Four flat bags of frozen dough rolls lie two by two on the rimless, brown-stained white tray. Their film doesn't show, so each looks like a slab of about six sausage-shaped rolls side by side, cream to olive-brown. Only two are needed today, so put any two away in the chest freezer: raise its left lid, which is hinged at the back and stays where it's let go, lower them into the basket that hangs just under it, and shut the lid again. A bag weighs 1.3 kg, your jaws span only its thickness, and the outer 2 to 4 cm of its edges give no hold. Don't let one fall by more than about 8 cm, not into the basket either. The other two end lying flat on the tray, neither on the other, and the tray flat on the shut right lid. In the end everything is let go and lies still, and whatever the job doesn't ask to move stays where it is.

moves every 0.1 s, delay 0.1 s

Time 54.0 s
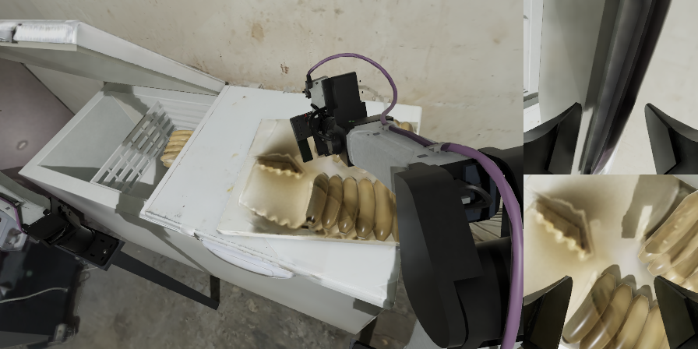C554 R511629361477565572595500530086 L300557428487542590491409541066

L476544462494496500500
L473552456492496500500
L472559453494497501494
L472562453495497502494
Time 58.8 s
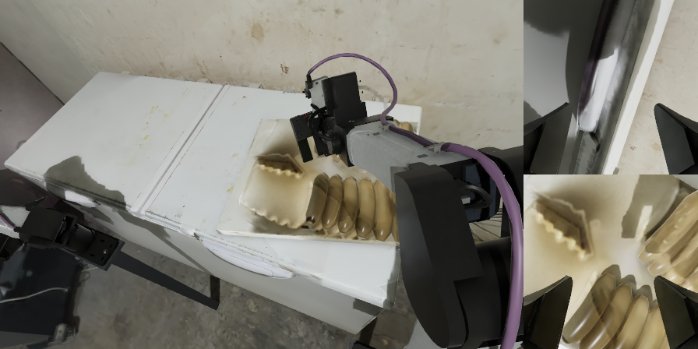C554 R511629361477565572595500530086 L276672360480541589489409540087

hold
hold
hold
hold
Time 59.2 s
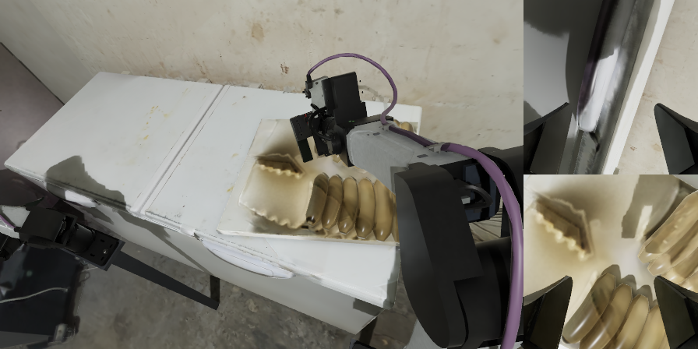C554 R511629361477565572595500530086 L276671360480542589489409540087

hold
hold
hold
hold
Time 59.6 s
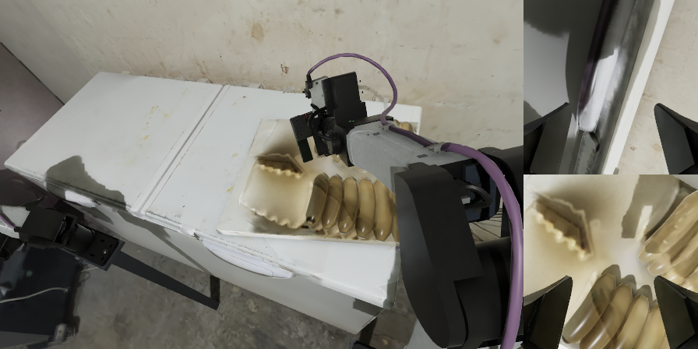C554 R511629361477565572595500530086 L276671360480542589489409540087

hold
hold
hold
hold
